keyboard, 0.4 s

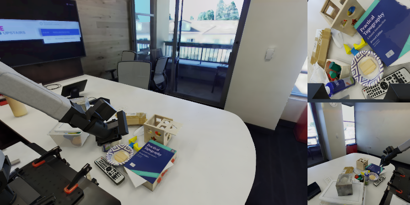R -207 445 527, 29 76 59, 25 54 -81, 31. Camera 654, 0 44 90, 100 0 0

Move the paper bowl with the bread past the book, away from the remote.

> d14 f41 s5 i1 e6 j7 x1
